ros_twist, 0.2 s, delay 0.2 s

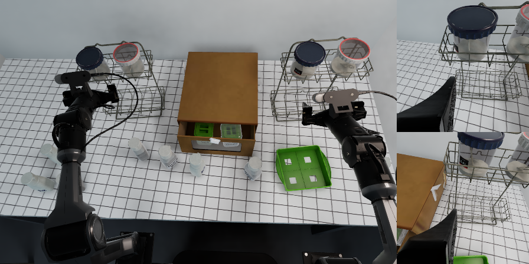R 415 -256 297, 85 7 -52, 13 -99 8, 99. L 428 425 317, 82 24 -52, 24 -97 -6, 99. Camera 1 7 915, 44 12 -89, 10 -99 -9

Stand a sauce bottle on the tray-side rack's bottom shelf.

right_twist: {linear: {x: -0.179, y: 0.134, z: -0.166}, angular: {x: 0.14, y: -0.13, z: 0.50}}
right_gripper: {position: 0.070}
left_twist: {linear: {x: -0.162, y: -0.084, z: -0.192}, angular: {x: -0.07, y: -0.16, z: -0.12}}
left_gripper: {position: 0.070}
